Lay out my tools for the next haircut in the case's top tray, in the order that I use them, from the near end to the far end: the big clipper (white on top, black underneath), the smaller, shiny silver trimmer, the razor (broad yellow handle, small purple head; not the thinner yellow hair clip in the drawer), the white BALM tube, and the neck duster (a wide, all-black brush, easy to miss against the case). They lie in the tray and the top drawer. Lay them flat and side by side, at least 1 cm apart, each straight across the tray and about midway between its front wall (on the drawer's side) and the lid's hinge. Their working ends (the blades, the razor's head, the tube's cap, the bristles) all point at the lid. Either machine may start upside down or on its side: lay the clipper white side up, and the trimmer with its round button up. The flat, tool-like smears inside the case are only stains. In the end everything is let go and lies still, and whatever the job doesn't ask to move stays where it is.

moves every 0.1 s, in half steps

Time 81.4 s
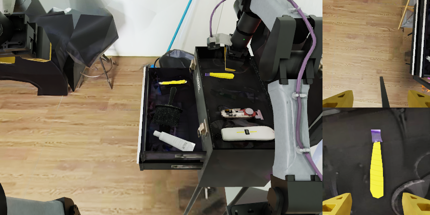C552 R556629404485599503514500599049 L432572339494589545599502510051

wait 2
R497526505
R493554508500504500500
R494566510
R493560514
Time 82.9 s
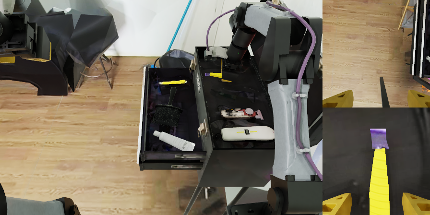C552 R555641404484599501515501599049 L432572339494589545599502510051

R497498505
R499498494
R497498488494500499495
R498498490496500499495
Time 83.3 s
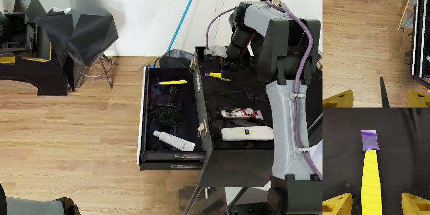C552 R555641405484599502515500599047 L432572339494589545599502510051

R498498490496500499490
R498498490496500499490
R498498490496500499490
R500498492496500501490
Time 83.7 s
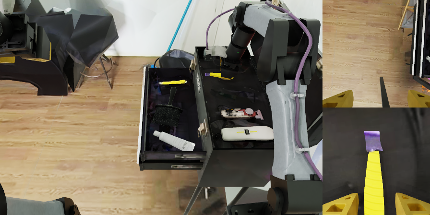C552 R555641404484599501514501599035 L432572339494589545599502510051

R501498494498500500490
R502498498498500500490
R500498500500500500490
R500498502500500500490
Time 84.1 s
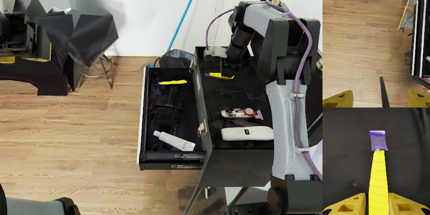C552 R555641403484599499514503599018 L432572339494589545599502510051

R501498504502500500490
R501498504502500500492
R501500504502500500493
R501500504502500500495
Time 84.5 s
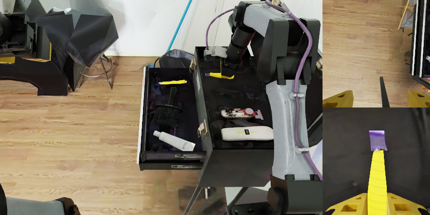C552 R555641403484599499514503599015 L432572339494589545599502510051

R501500504502500500495
R501486504502500500505
R501472504
R501446504504500501500
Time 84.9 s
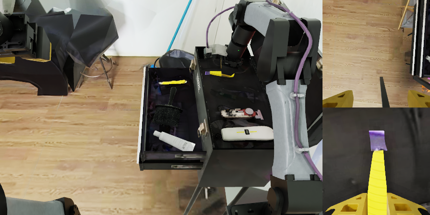C552 R555639405484599501514501599015 L432572339494589545599502510051

R502428498506500501500
R500446492
R500458490
R501458496
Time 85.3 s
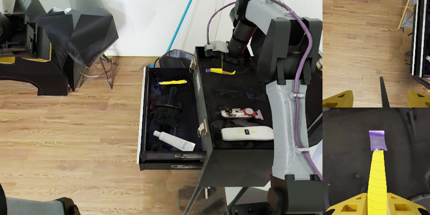C552 R555636404484599500514502599015 L432572339494589545599502510051

R500458500506500501500
R500458502506500501500
R500458502508500500500
R500462502508500500500
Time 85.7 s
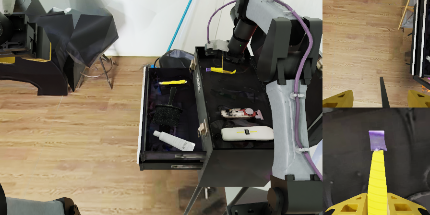C552 R555634404484599501514501599015 L432572339494589545599502510051

R500470502506500501500
R500484500
R501502496
R501510496
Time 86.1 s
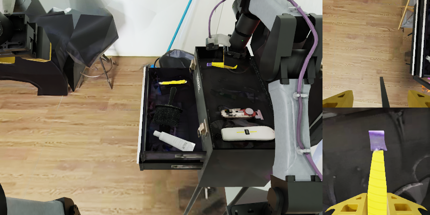C552 R555630405484599505514498599015 L432572339494589545599502510051

R501512496
R501510496
R501510496
R500506498
R501502504
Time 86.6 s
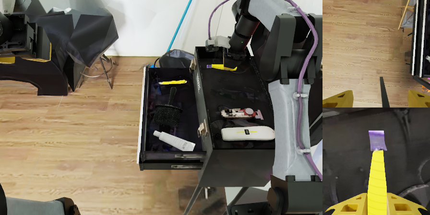C552 R555631403484599503514500599015 L432572339494589545599502510051

hold
R501500504
hold
R500498490501506496500
R501494477498510490500
R501488457498518482500
R503474456505524474500
